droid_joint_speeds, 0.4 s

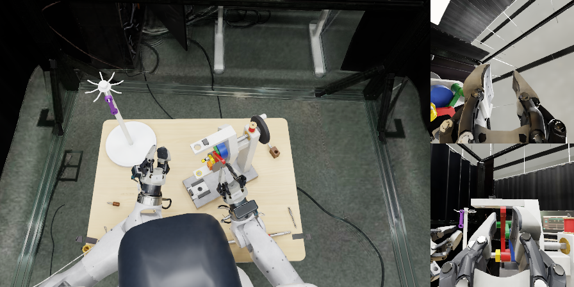R joints -99 -61 61 -111 -73 7 -46, 386 -100 353, 58 31 75, 46 -89 1, 18. L joints 85 -63 -44 -109 -56 -43 15, 466 106 320, 89 -16 43, -15 78 61, 27. Camera 17 -44 1255, 44 -3 -90, -1 -100 2

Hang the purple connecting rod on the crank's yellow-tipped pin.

[0.00, 0.00, 0.00, 0.00, 0.00, 0.00, 0.00, 0.85, 0.16, -0.64, -0.47, -0.26, 0.01, 0.10, 0.65, 0.79]
